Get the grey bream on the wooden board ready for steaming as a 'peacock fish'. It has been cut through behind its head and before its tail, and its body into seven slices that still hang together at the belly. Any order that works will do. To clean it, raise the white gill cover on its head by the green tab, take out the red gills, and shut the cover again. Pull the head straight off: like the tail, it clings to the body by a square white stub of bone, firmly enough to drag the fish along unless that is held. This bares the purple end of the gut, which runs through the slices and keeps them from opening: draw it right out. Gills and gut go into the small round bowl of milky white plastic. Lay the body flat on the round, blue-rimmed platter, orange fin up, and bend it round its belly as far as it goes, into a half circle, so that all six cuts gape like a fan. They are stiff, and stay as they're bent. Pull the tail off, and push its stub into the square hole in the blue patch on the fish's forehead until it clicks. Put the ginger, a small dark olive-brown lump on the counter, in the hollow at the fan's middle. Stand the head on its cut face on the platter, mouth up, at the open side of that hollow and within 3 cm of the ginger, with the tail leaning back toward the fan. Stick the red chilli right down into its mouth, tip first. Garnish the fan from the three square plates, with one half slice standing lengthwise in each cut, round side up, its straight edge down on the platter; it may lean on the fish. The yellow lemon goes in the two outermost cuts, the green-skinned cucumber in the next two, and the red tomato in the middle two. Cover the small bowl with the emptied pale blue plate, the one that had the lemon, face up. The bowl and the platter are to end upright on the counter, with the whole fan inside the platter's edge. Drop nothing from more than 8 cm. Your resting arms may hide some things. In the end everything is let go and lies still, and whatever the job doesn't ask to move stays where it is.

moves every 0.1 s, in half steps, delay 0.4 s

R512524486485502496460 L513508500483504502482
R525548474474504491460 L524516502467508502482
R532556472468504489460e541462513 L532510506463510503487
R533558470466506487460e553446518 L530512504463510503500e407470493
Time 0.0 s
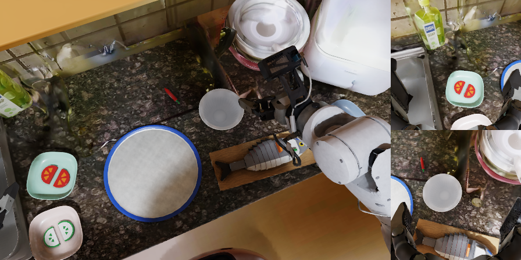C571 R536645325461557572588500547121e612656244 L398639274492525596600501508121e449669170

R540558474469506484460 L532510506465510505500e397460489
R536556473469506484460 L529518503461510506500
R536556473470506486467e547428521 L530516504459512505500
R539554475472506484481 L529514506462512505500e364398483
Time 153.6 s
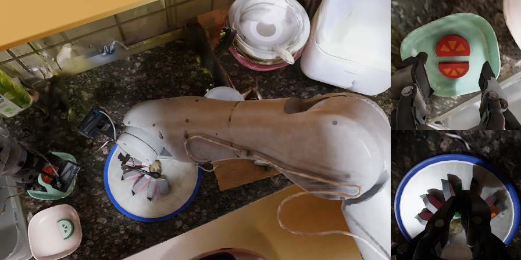C571 R456685301463592514548507587008e541582274 L406693284512599495462500408062e428582233

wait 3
R500504500 L504506501
R500506503 L504510501500498500500
R500508503 L503514503
R500508503 L503512503500498500500
R499510502 L502512501
R499512502 L500512500
R499510502 L500512500
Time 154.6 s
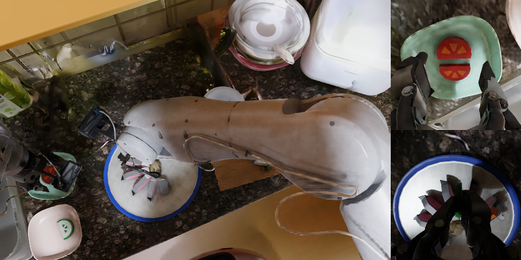C571 R455686302463592514548506587008e541583274 L406695284512599495462500407062e428583234

R501510498e506516508 L500512500
R501512498e508516509 L500512500
R502512494 L500510500
R504510495 L500510500
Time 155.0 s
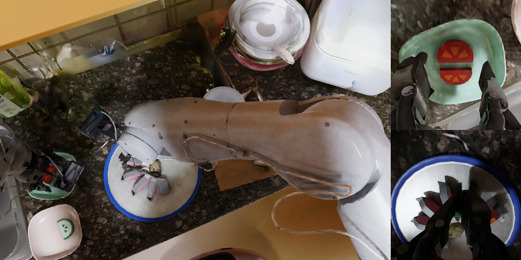C571 R455688302463592514548506587008e540585274 L407697284513599495463500407062e428585234

R504510495 L500510500
R505510497 L500510500
R507512495 L499510502
R508512496 L500510503
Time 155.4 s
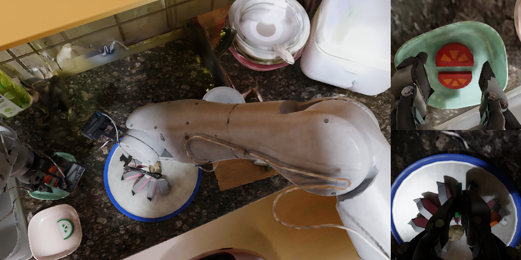C571 R456690302463592514548506588008e541587275 L407699284512599495463500407062e428586234

R508510496 L502510501
R506506499 L500506500
Re508508506
Re506508505
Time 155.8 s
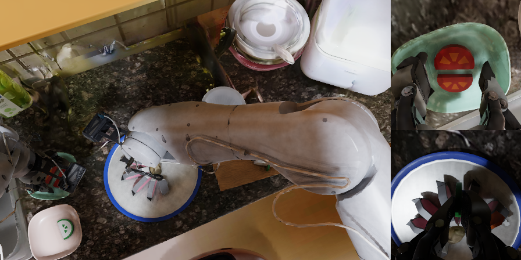C571 R456692301463592514548506588008e541587275 L407700284512599495463500407062e428587234

hold
hold
hold
R500500497498502499514 L500500500500498500460
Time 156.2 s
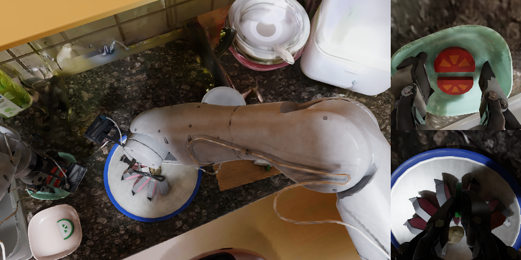C571 R457693301463592514548506588008e542588276 L407702284513599495463500407062e428588235

R501498498500502500514 L500500500500498500460
R500488500500500500512 L498502496498500499460
R502480501 L498502496498500499460
R500454500499504502500 L498502496499498502460
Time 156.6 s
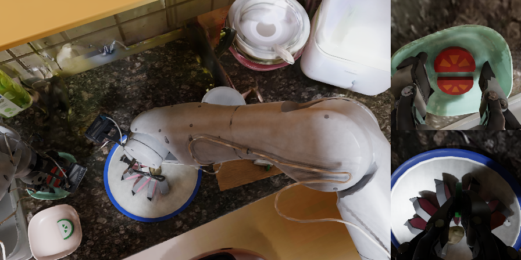C571 R457693301463592514548506588008e542589276 L407702284512599495463500407062e428588235

R500436497498506506500 L498502496499498502460
R501432496493516515500 L498500496
R505440494489526522500e568486525 L499500494
R511446491485528524500e576498527 L499486494
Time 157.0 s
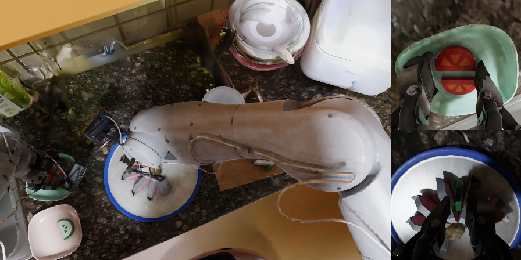C571 R457691301463592514549507587020e544587276 L407701285513599496463501407049e428589234

R510448485484528526500 L500470497
R512448486482528524500 L502452501
R512444486481526526500 L506444502
R511442491481526526500 L522448502502494494490
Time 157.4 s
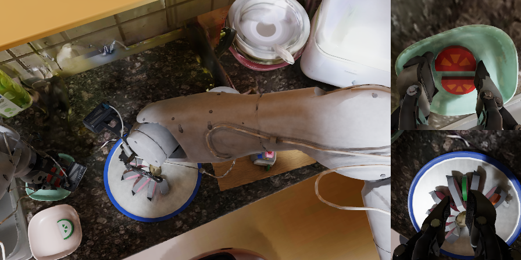C571 R458679299456588514559517579021e552582279 L407701284513599495464500407049e428588234

R512444489479526525500 L534454503505486488490
R510446488479526525500e569528511 L547458503507480482490
R512448486479524525500e568534510 L554458504505480481490e479458472
R510448485477524525500 L559456505505480481490e477462471
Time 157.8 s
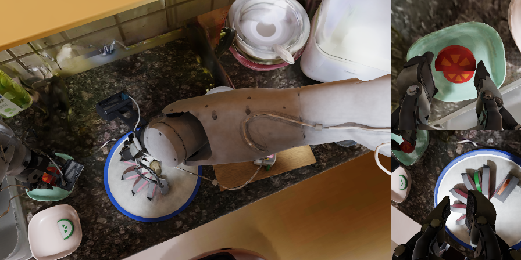C571 R460670297445582513567535565020e565582282 L408694284513599495464500407049e429582234

R512448486477524525500 L563456506507480480490
R506462490481518520500 L561456504504482480490
R503476490484512516500 L560456503502482478490
R492498491492506506500 L559456505504482480490
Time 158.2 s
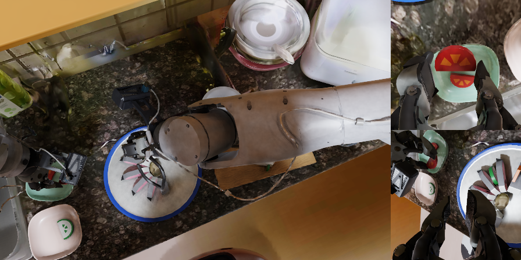C571 R461660294434574513570555546020e578586284 L416687284523597500476506403049e427574230

R485514490 L558456502503482481490
R479520491e481522505 L558458502502482478490
R481518492e482522506 L556458502501482477490
R482516493 L550462500499480476490
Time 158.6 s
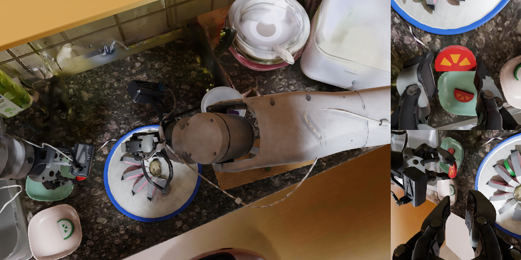C571 R462652292425565513566570528021e586591284 L430678286539592509493513401049e424567224

R484514494 L547466503501480474490e476494475
R488508498 L527480499500488484490e481500482
R491508498 L523482501499492486490
R488510498 L527480502500490484490
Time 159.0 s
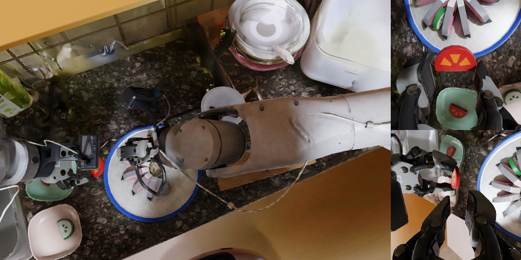C571 R459655290425565512566570527020e583594285 L442670286551585516508513401049e422563220

R491508498 L518484500499492489490
R496504499 L514486499499492489490
L516484503498490483490
L513490500500492487490
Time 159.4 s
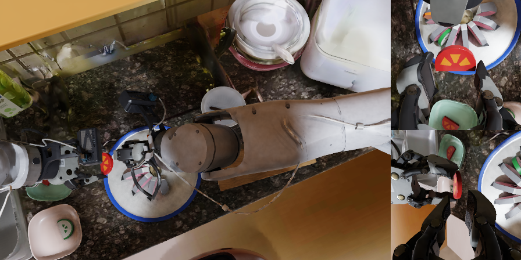C571 R457657289425565512566570527021e581595285 L448666287559578521519511403049e419562217

L511494499497492487490
L513492497497492485490
L511492499497492485490
L511492499497492485490
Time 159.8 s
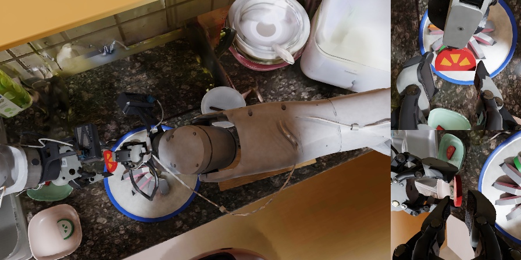C571 R456658289425565512566570527021e580596285 L451663287565572525527509404049e418563216

L514492499497492485490
L513492497497492485490
L508496496498494490490
L504498498
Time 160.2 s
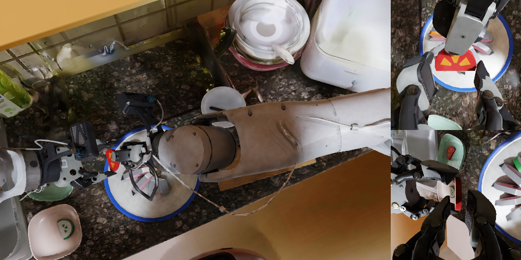C571 R456658289425565513566570527021e580596285 L453662287570566528533505406049e416564215

hold
hold
hold
R502498501500500500479
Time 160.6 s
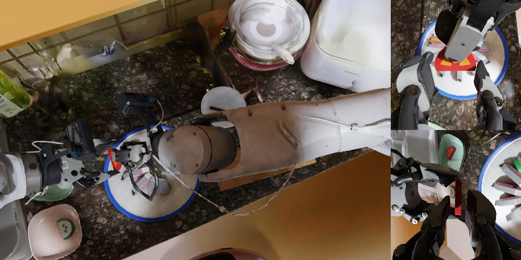C571 R456658289425565513566570527021e580596285 L455661287573561530537501407049e414565214

R506496502500500500479
R504496501500500500489
R503496503502500501493
R502496501502500501493
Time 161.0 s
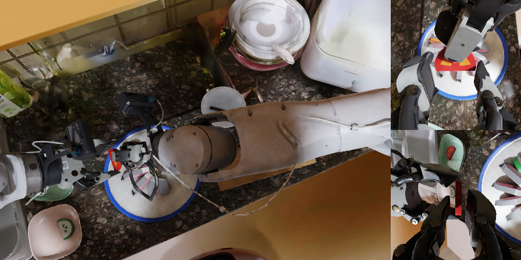C571 R456658289425565513566570527016e580596285 L455661287573561530538501407049e414565214

R502498501500500500493
hold
hold
hold
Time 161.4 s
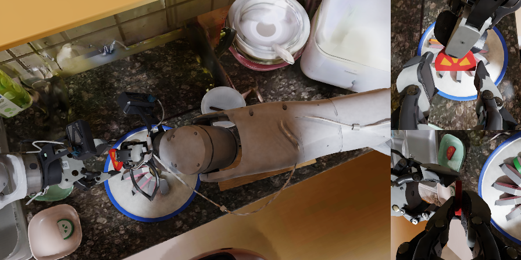C571 R456658289425565513565570527008e580596285 L455660287574560531538501407049e414565214

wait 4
L497502497500500500514
R502498501 L497502497500500500514
R502496501 L490494497500500500513
R500496500 L488484495
R506492499 L475476495
R512486502 L468472492
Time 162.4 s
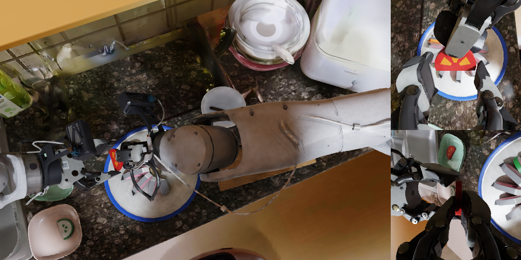C571 R457658289425565512566570527008e580596285 L455661287574561530537501407054e414565214

R513486500 L466482497492490501500
R512488502 L469494500483480502500
R507498498507490495493 L475508502476476504500
R501506498515482489493 L475516502473476504500
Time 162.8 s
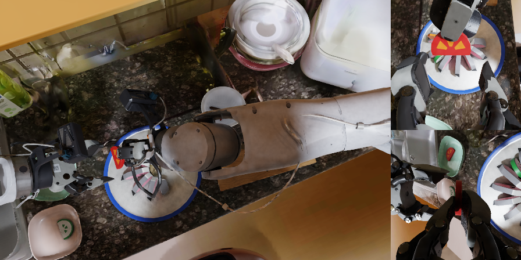C571 R458657290425565513566570527008e581595285 L451658285574561529537500407062e413564212

R496514499517478488493 L476518504473476504500
R491516498517478488493 L475518505473474504500
R493520496516480487493 L475520505472474505500
R491518495516478487493 L473520504474474507500
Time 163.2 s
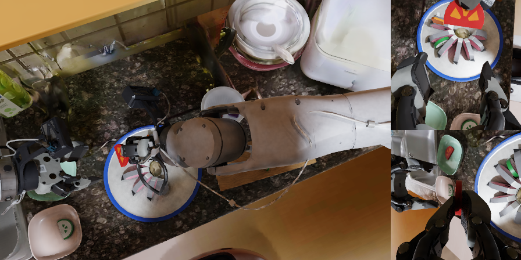C571 R460655291426567512566568532008e583593285 L444659284568567530550488414062e415561212

R491518495517478488493 L473524504472474505500e526502525
R491518498517478488493e472492500 L475526502471474504500e519510521
R491520495515476489493e473496498 L476524504476470504500
R490520497513476490493 L476524504481468505500
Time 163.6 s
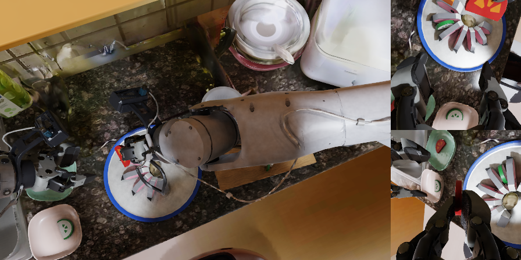C571 R460658291430571510566558547008e579589285 L439662285561574529564475427062e422559217

R491524495512476489493 L473526501481468507500e502504504
R491522495513476487493 L473528501481468507500e482506493
R493522496515476489493 L481522507483466502500
R491520495513476490493 L479522506483466504500
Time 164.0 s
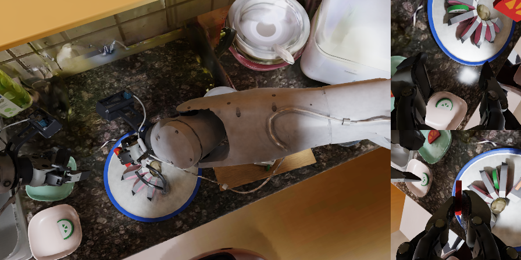C571 R458662291435576507561545565008e573587284 L433667286552582526579465450062e428560222

R493522496513476490493 L476524504482466506500e487510497
R491520498515476489493 L476524504482468506500e483512496
R493522496513476487493 L481522507483466502500
R491520495512474489493e468506494 L481524507483466504500
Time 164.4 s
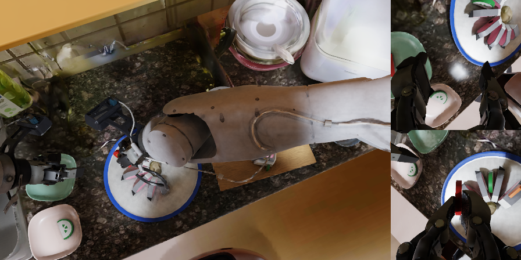C571 R457666291441580504552534578008e567584283 L426672286541588525590464477062e428561223

R493522496512474489493e471510497 L478526505482466506500
R490524494511474491493 L479526506482468506500
R491526492511474491493 L479524506485466506500
R492526494509474489493 L482524506488466505500e493518505
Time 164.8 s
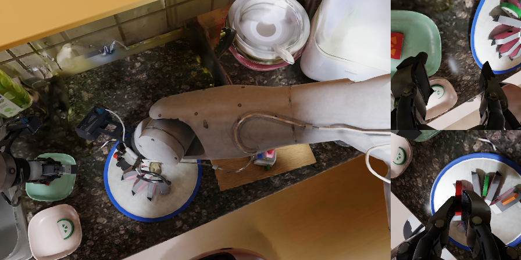C571 R456670292446584503540523589008e561583282 L419677286531593521595468505062e426563223

R492526494509474489493 L482524506489466507500e492514504
R494524495511474491493 L484522507492464506500
R495524493508472491493 L482522506492462509500
R495524493506472490493 L481522505492464509500
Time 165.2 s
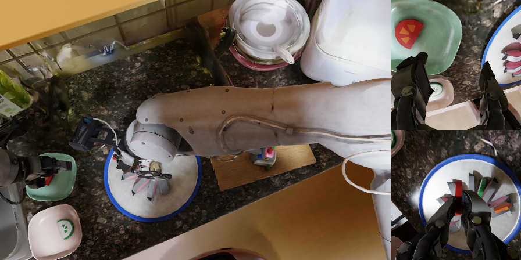C571 R455673292452588500524513596008e555584280 L413682286521597516592475532062e427566226

R495524496506480492493 L483522504491466508500
R495524493504488495493 L483522504492468506500
R498516493500494497493e496518502 L495514506496482505500
R498516493e499518504 L496512505498478506500
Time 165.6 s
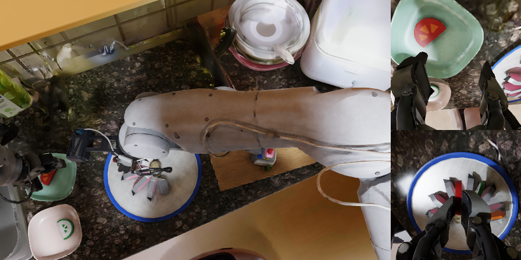C571 R454677292458591498506506600008e550585279 L408686287510599513581484557062e427569227

R498516493 L493512505499468510500e493506499
R499514494 L500510503501480506500e491504498
R499512494 L506508502499482502500
R498514496 L497510503498476506500
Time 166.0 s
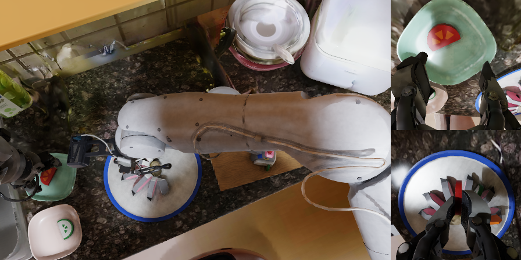C571 R453680292461592497499503600008e547587278 L404689287502600509569492572062e427571229

R499514494 L499510504499478507500
R499514494 L500510503499478507500
R498516493 L499510502499474507500
R498516493 L499510502498476506500
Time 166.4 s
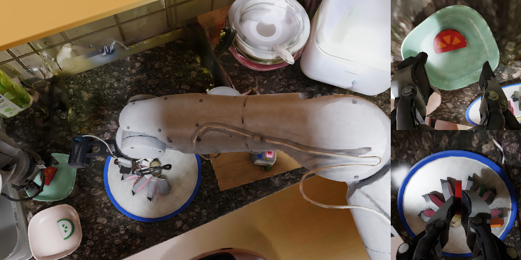C571 R453682292461592497500503600008e547589278 L402691287495600508555496583062e427572229

R499510492 L503506503499488502500e493510499
R499506494 L506504505e491506498
R499504494 L506504502
R499504494 L504504501
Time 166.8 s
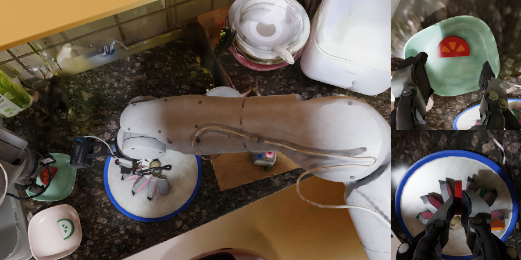C571 R453684292461592497500503600008e546590278 L400692287487599505540500592062e428573230

R499504494 L504502501
R499504494 L504502501
R499504494 L504502501
R499504494 L504502501
